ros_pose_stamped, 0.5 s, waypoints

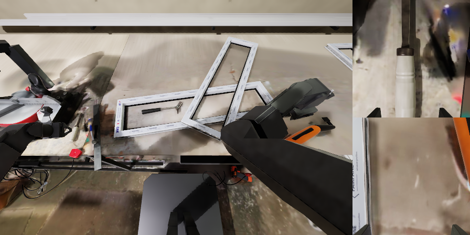R 505 -496 162, 6 -33 -94, -99 -16 0, 59. L 458 591 78, 41 5 -91, 11 -99 -1, 43. Base. Camera 217 27 626, 50 0 -87, 0 -100 0
right_pose: {position: {x: 0.5054, y: -0.4961, z: 0.1623}, orientation: {x: 0.750, y: -0.639, z: 0.131, w: 0.110}}
right_gripper: {position: 0.0590}
left_pose: {position: {x: 0.4585, y: 0.5907, z: 0.0777}, orientation: {x: -0.976, y: -0.053, z: -0.212, w: 0.015}}
left_gripper: {position: 0.0428}
base: {forward: 0.0000, left: 0.0000, turn_left: 0.000}

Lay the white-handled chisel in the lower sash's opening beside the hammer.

right_pose: {position: {x: 0.5054, y: -0.4959, z: 0.1620}, orientation: {x: 0.750, y: -0.639, z: 0.131, w: 0.110}}
right_gripper: {position: 0.0600}
left_pose: {position: {x: 0.4686, y: 0.5973, z: 0.0408}, orientation: {x: -0.977, y: -0.051, z: -0.207, w: 0.012}}
left_gripper: {position: 0.0436}
base: {forward: 0.0000, left: 0.0000, turn_left: -0.001}
